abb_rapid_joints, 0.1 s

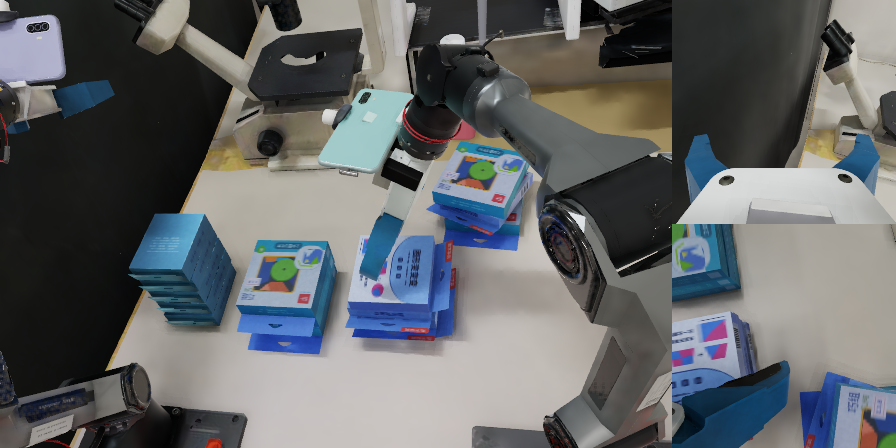R joints 28 87 -71 21 63 83, 261 -46 122, 10 41 -91, 97 -25 -1, 128. L joints 20 60 -68 -1 42 136, 350 409 323, 84 25 -49, 31 -95 4, 128. Camera -256 -188 761, 62 26 -74, 16 -97 -21
T_ROB_R: MoveAbsJ [28.5,87.2,-71.3,21.4,62.8,83.0], vmax, fine, tool0;
T_ROB_R: g_MoveTo 127.8;
T_ROB_L: MoveAbsJ [20.3,59.9,-68.0,-0.7,41.7,136.2], vmax, fine, tool0;
T_ROB_L: g_MoveTo 127.6;

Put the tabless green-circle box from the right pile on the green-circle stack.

T_ROB_R: MoveAbsJ [24.9,88.9,-76.8,13.9,63.8,105.3], vmax, fine, tool0;
T_ROB_R: g_MoveTo 128.2;
T_ROB_L: g_MoveTo 127.9;
